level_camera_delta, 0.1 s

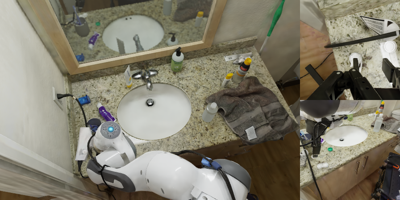R -243 1073 270, -31 95 0, 1 0 100, 44. Camera 1172, 0 89 45, 100 0 0

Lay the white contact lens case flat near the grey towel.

R510534479500509488501
